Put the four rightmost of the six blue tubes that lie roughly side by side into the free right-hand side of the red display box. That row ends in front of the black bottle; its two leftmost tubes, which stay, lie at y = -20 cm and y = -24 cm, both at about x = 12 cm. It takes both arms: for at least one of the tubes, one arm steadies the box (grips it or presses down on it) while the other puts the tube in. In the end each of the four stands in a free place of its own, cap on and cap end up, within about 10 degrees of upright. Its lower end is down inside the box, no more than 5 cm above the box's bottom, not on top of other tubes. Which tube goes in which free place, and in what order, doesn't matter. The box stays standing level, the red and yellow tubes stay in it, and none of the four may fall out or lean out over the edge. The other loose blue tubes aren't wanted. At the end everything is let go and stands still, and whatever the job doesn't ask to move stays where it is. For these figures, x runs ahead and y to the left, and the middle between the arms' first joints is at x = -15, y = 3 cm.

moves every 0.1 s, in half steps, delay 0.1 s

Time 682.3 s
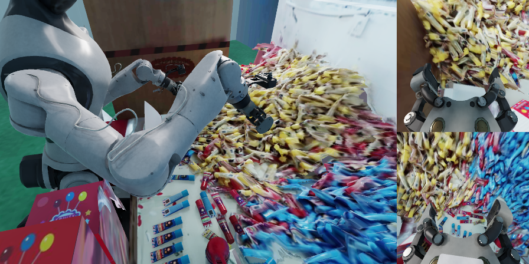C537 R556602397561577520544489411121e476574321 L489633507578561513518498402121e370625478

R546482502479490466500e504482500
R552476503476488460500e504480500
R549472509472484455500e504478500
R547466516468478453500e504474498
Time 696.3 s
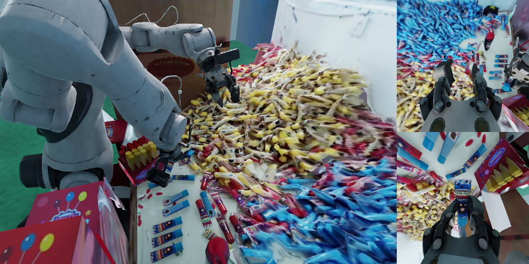C537 R479637388497591541408481536021e459513323 L524585391534555424407510466041e446554495

L431554490501500538500e497470508
L434556498501496538500e495472508
L435556504500494540500e495472508
L439556510502492540500e495472508
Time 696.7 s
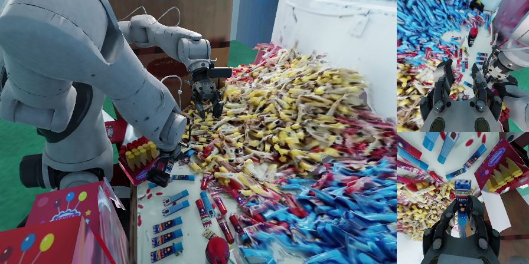C537 R479637388497591541408481536021e459513323 L510595389518561423408482465041e445548496

L444552517504490541500e495474506
L446550521504488541500e493474507
L451546526505486539500e493476507
L455544528505486537500e493476507
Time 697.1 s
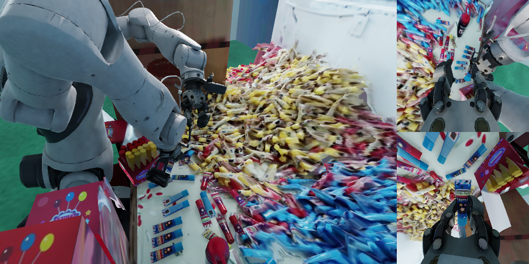C537 R479637388497591541408481536021e459513323 L499605392505566425420457457041e444543497

L459540530505484535500e493476507
L463538533505484533500e493478507
L467532531505484533500e493480505
L473528530505482531500e493482505
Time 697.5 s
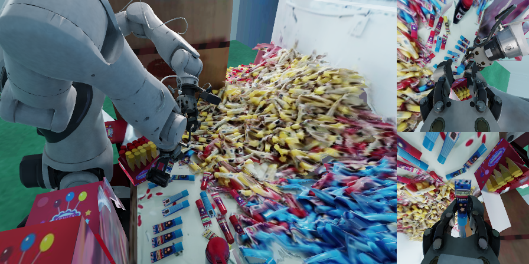C537 R479637388497591541408481536021e459513323 L491612397497568427438441448041e443539498

L475524528504484526500e493484505
L477522528504486522500e493486505
L484518525504486520500e493488505
L486514521503488516500e496490504
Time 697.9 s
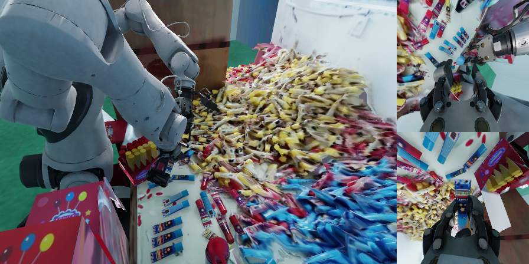C537 R479637388497591541408481536021e459513323 L487616401494569428455433440041e442536498

L488512517503492512500e496492504
L493508513501494510500e498494504
L495504510499496506500e498496502
L497502506e498498502
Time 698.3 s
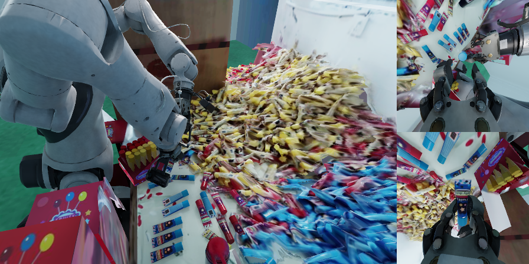C537 R479637388497591541408481536021e459513323 L485618404492569428462431438041e442535498

hold
hold
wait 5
L499508492502500500504
L499516484502502502500
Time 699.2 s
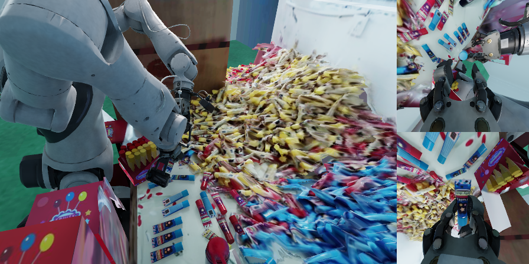C537 R479637388497591541408481536021e459513323 L485618404493569428463431438041e442536498

L497524472
L497530466500506502500
Re502490518 L495528467
Re502488520 L496524476
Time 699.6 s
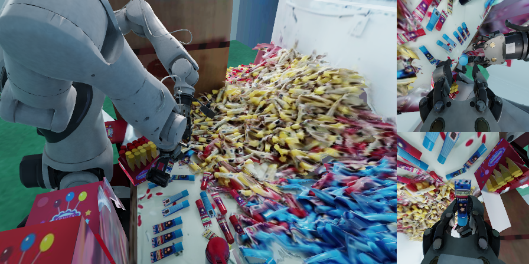C537 R479636389498591542409481536021e459513323 L485623398490569429462431438044e444538494

L496520480
L498520482
L497514488502502500468
L498506496502500500468
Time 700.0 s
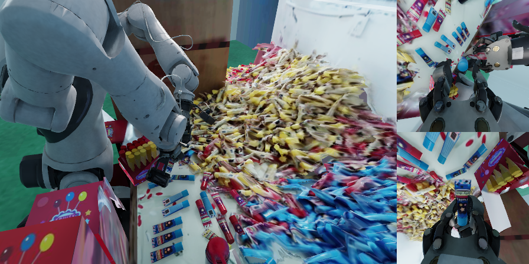C537 R479636388497591541408482536021e459512325 L485626395490569428462431439034e446541491

L498504500502500500478
L498502500500500500490
L500502500500500500490
L500502500500500500490
